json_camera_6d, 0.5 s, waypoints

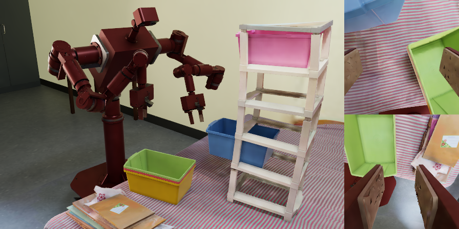R -139 6 1496, 0 94 34, -45 31 -84, 26. L 134 34 1716, 19 98 1, -71 15 -69, 70. Camera 1000, 0 -94 -34
{"right": {"position": [-0.139, 0.006, 1.496], "rotation": [0.895, 0.155, -0.419, -0.447, 0.306, -0.841], "gripper": 0.026}, "left": {"position": [0.134, 0.034, 1.716], "rotation": [0.675, -0.121, -0.728, -0.713, 0.150, -0.685], "gripper": 0.070}}

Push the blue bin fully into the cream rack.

{"right": {"position": [-0.138, 0.004, 1.496], "rotation": [0.897, 0.150, -0.415, -0.442, 0.307, -0.843], "gripper": 0.026}, "left": {"position": [0.187, 0.074, 1.767], "rotation": [0.548, -0.574, -0.609, -0.536, 0.317, -0.782], "gripper": 0.070}}
